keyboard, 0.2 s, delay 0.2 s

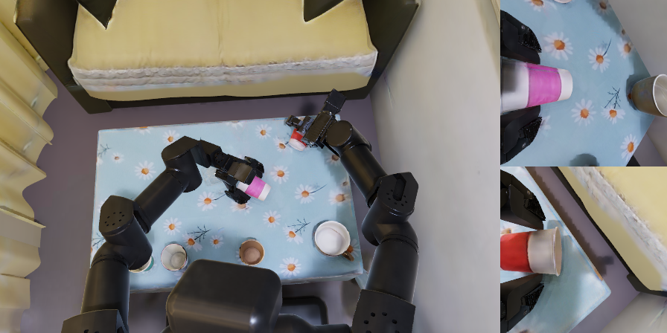R 161 1270 573, -8 91 40, 83 28 -47, 70. L 0 1275 381, 53 83 -16, -49 15 -86, 67. Camera 1298, -1 94 33, 100 1 0

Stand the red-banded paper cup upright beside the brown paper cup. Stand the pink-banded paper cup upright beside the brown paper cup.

R> a2 r19 s20 i3 q1 l1 x6 L> a5 r21 s9 i5 e4 x7
